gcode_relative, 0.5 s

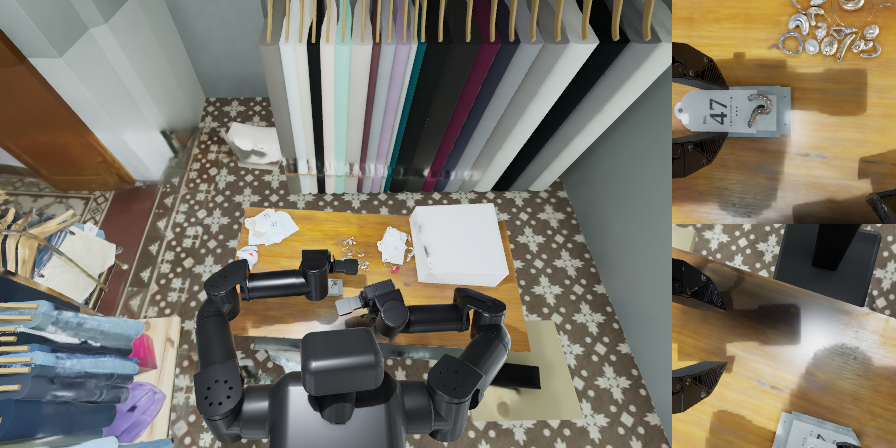R 295 -130 57, 0 -1 -100, 97 26 0, 55. L 405 47 42, 0 0 -100, -100 2 0, 47. Camera 11 6 1285, 46 -1 -89, -2 -100 1

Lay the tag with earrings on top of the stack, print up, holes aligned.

T1 G91 G1 X0.0 Y0.0 Z0.0 A0.0 B0.0 C0.0 S56.0
T2 G91 G1 X-0.5 Y-15.1 Z-16.2 A-0.4 B0.7 C0.6 S41.7
